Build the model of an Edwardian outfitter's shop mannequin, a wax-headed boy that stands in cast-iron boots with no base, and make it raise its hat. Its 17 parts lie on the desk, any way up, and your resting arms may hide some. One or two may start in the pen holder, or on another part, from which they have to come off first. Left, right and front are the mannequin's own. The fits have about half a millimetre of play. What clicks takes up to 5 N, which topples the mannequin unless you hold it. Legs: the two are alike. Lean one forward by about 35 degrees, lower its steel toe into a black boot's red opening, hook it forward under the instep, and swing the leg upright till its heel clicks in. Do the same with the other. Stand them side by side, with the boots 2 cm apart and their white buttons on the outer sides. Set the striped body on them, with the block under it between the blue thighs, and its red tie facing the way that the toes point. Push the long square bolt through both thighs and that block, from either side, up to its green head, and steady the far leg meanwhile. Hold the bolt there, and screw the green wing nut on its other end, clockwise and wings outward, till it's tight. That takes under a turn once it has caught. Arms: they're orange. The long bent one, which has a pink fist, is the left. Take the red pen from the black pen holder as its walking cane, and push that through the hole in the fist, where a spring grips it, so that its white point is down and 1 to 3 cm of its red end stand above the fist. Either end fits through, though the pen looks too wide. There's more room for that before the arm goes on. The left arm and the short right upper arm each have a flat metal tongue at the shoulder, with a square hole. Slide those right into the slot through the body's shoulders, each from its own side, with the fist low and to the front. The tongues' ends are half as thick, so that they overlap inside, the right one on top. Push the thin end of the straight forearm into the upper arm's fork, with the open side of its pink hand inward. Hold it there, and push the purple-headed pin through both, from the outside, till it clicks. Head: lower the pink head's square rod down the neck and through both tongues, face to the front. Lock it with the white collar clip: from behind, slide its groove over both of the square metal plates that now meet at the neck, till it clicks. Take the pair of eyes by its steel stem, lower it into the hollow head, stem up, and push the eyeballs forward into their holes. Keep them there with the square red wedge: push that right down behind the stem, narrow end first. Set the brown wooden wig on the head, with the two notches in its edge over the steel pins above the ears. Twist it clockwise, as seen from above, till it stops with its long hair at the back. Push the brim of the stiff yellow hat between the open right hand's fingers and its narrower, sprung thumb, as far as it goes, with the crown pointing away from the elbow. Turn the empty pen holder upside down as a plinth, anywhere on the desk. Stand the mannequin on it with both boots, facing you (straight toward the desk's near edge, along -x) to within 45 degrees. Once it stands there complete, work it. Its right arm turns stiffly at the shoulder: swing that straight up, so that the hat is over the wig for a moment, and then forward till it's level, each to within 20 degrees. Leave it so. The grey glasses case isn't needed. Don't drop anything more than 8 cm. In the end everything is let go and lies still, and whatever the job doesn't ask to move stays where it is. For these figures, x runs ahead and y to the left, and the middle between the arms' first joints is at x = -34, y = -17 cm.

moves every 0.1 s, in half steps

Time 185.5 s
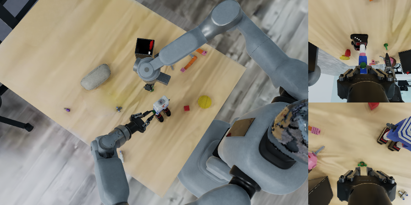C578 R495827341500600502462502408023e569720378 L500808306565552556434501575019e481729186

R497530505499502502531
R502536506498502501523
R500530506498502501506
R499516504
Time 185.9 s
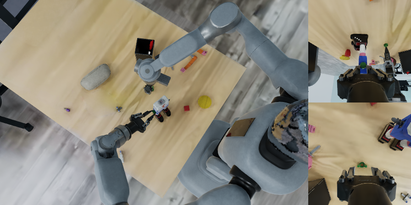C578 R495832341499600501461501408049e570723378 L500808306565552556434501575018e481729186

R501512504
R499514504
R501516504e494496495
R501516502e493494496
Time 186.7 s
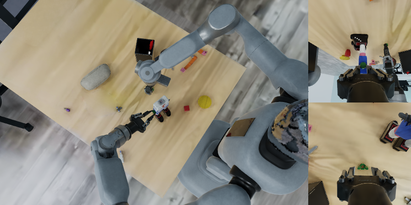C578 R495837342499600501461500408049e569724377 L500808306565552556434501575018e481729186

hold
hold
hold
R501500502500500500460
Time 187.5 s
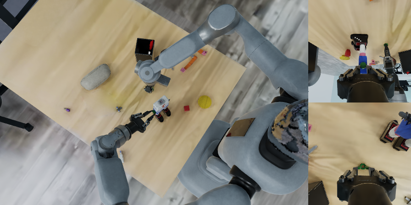C578 R495837342499600501461500408031e569724377 L500808306565552556434501575018e481729186

R500500500500500500470
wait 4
R500482500
R500464500
R504452499495500510490
R508448493487498519490
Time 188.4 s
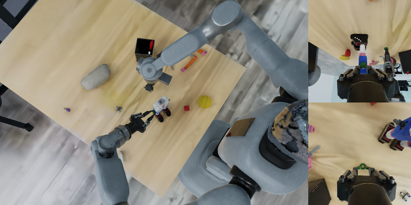C578 R496831341495600498461496408031e573721380 L500808306565552556434501575018e481729186

R520460492478498525490
R525470486475500528490
R535478485473500529490
R533480479474498531490
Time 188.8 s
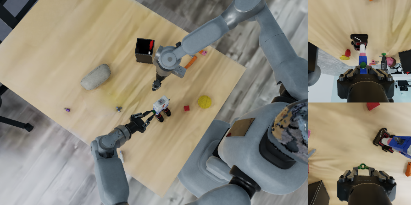C578 R500825340474595481466473410031e594722391 L500808306565552556434501575018e481729186

R535480483473500529490e612510533
R534480481473500529490e609508523
R534482488475500528490
R537486485475498528490
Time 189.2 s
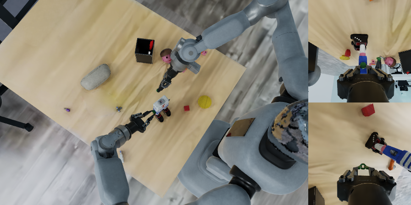C578 R505820336455582464475450417031e616724395 L500808306565552556434501575018e481729186

R535484485475500528490
R536484487473500529490
R534482488473500529490
R533484492475502528490
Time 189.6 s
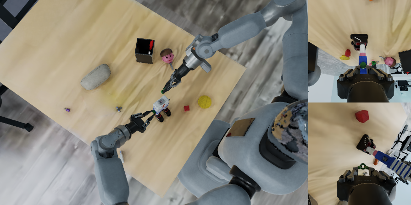C578 R511815333438561450490431428031e633727395 L500808306565552556434501575018e481729186

R533486490475500528490
R534488490475500528490
R532490497477502528490
R534492496476502526490
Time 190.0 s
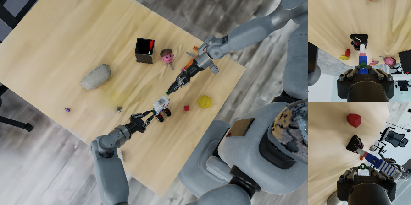C578 R517810330428536441508419442031e643730392 L500808306565552556434501575018e481729186

R534490494475500526490e526530488
R532492495477500528490e517536488
R518500503488502516490
R516498497486502515490
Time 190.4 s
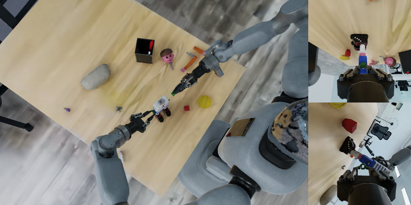C578 R522808329424514437522414454031e646735391 L500808306565552556434501575018e481729186

R517480488479500527490
R511498488486500517490
R498508492
R488498493
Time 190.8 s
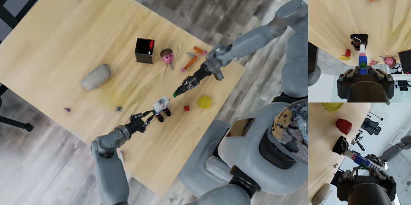C578 R524807327423502436530413461031e644739390 L500808306565552556434501575018e481729186

R487496491499500502490
R488494489
R491496492
R493498498
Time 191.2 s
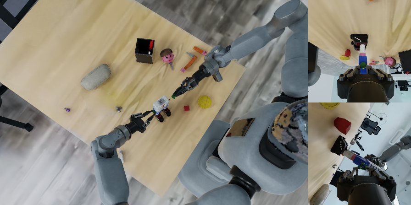C578 R523807325423501436531413461031e642740390 L500808306565552556434501575018e481729186

R494498500
R496498501
R496496501
R496496501
R497498503
R496498501
R496498501
R496496501
R496498501
R497498503
R496498501
R498496501
R493496498499502502490
R488498495
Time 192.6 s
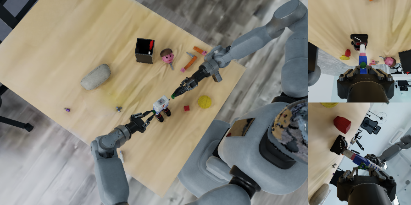C578 R522806324423501436531413462031e642741390 L500808306565552556434501575018e481729186

R490500495
R489498497
R486500496498500501490
R486498496
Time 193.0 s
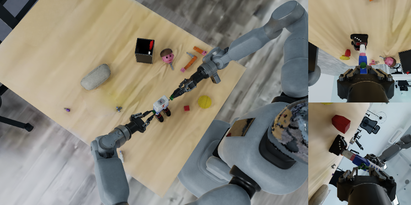C578 R520807323423500436531413463031e640742390 L500808306565552556434501575018e481729186

R491498498
hold
hold
hold
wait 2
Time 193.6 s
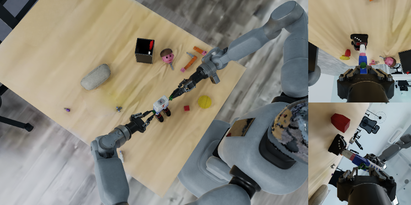C578 R520806323423499436532413463031e640743390 L500808306565552556434501575018e481729186

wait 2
R495500497
R492500494
R491500492
R491500490
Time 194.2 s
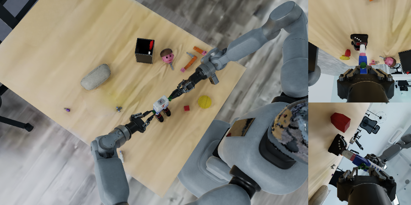C578 R518807322423500436531413463031e639743390 L500808306565552556434501575018e481729186

R489498491
R489498491
R494498493
R496496495
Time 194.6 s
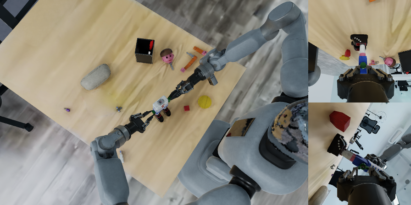C578 R517807321423500436531413463031e638744390 L500808306564552556434501575018e481728186

R497498497
R497498497
R497498497
R497498497
R497498497
R497498497
R497498497
R497498497
R497498497
R497498497
R497498497
R497498497
R497498497469500472490
R497498497435500444490
R498498494425498439490
R498498494425500439490
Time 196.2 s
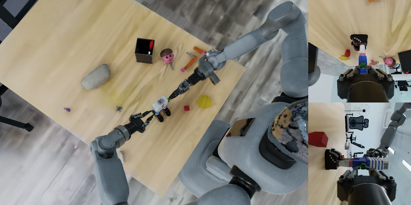C578 R516807321423500436494400507031e637744390 L500808306564552556434501575018e481728186

R496498495425500437490e505510494
R498498494425498437490e505510496
R498498494425500439490
R498498494427500438490
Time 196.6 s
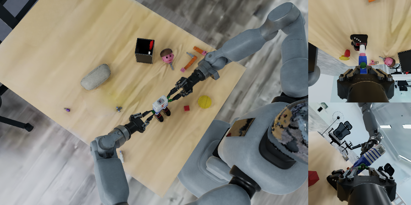C578 R516807321423501437453433557031e637745390 L500808306564552556434501575018e481728186

R498498494427498436490
R498498494424498435490
R498496494417500431490
R498498492411500427490e508518491
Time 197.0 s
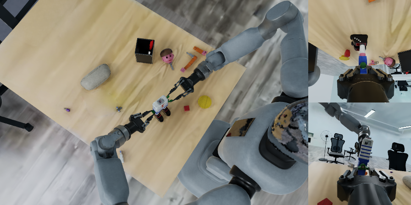C578 R516808321423502436436490577031e635744390 L499808306564552556434501575018e481728186

R498498492405500422490e519528486
R500496494401500421490e519528486 L504500499
R502498493404500423490 L506500500
R502498493414500430490 L506500500
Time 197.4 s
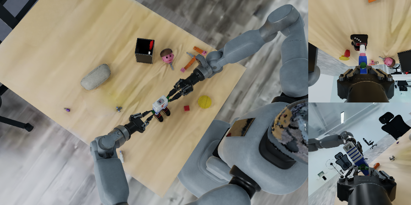C578 R516808320423502436455569556031e638747388 L499808306564552556434501575018e481728186

R500498492422498436490 L504500499
R500498492425498437490e514518490
R500500494425500437490e519520488
R500498494425500437490
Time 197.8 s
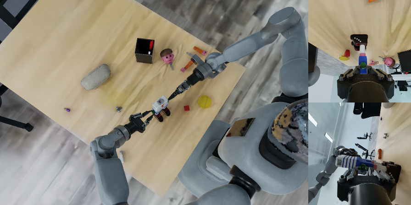C578 R516808320424501435498600504031e640750387 L499808306564552556434501575018e481728186

R502498491425500437490
R502498491425500437490
R502498491458498465490
R502498491492496494490
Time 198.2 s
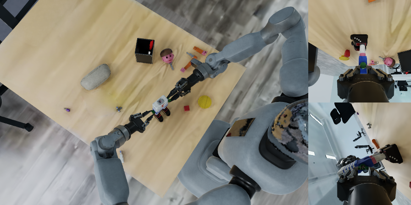C578 R516807320424501435530589466031e640749387 L499808306564552556434501575018e481728186

R502496493
R500498494
R500498494
R500498494
R500498494
R500498494
R500498494
R500498494
R500498494
R500498494
R500498494
R500498494500500500528
R500498494500500500528
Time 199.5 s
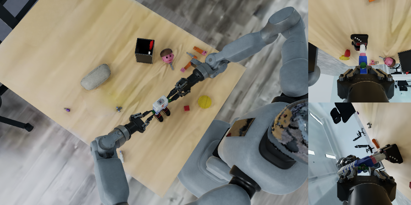C578 R515807319424501435530589466042e640749387 L500808306564552556434501575018e481728186

R502496493500498500524
R502500499499500498508
hold
hold
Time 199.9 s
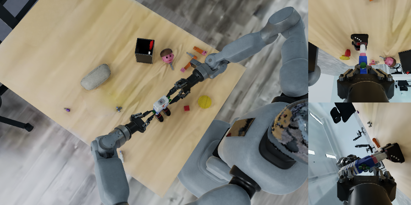C578 R515807319424501435530589466057e640749387 L500808306565552556434501575018e481729186

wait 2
R502502501534500529500
R502502499570498558500
R499500502578500566500
R497496505577500569500
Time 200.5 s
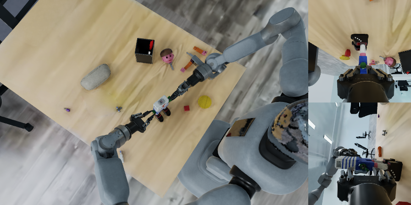C578 R516807319424502435491599513058e641750387 L500808306565552556434501575018e481729186

R499498502577500567500e516518489
R499500502578500566500e517520487
R499498502577500567500
R497496503577500567500
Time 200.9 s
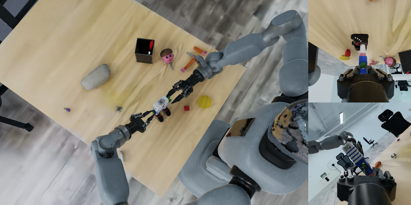C578 R516808319424502435448559562058e643753385 L500808306565552556434501575018e481729186

R498498501578500566500
R498498501578500566500e516514489
R500496500577498567500e524522482
R499496502577500569500
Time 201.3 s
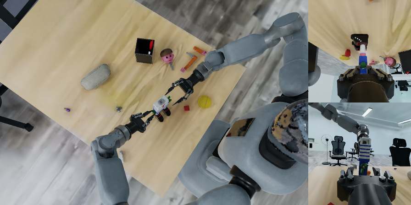C578 R516808319424502436436484575058e645755383 L500808306565552556434501575018e481729186

R497496503577500567500
R498496499577500569500
R498494499583500573500e531538465
R499494498586498577500e533540463
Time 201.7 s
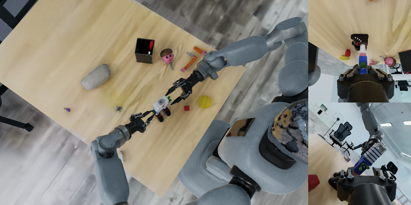C578 R515808320423502436456425550058e649758380 L500808306565552556434501575018e481729186

R498492501557500552500e524528474
R499492502529500527500e512514486
R498494501504502507500
hold
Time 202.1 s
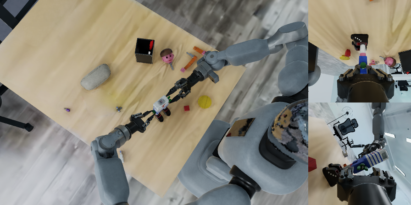C578 R515807320423500436471411535058e651761377 L500808306565552556434501575018e481729186

hold
hold
hold
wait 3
R500500500500500500465
